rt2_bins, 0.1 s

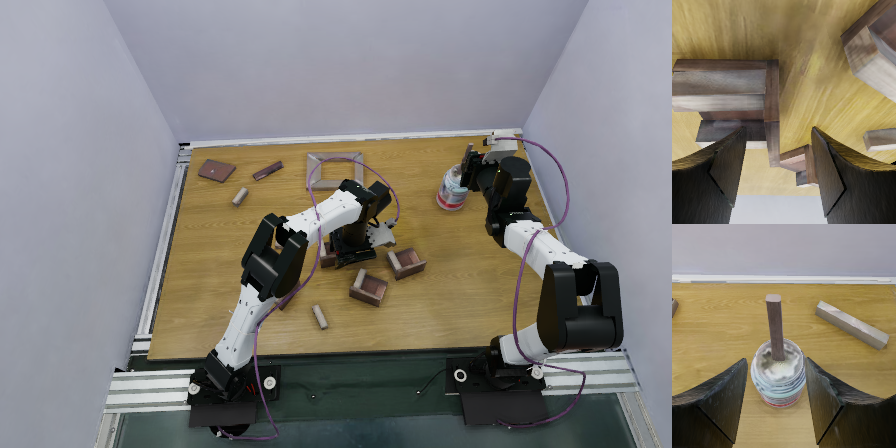R 461 -299 218, 98 4 -18, 4 -100 0, 46. L 306 49 44, -3 7 -100, -98 -19 2, 52. Camera -171 49 970, 53 0 -85, -4 -100 -2

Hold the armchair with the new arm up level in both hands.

0 128 128 128 128 128 128 113 128 128 127 129 128 127 95
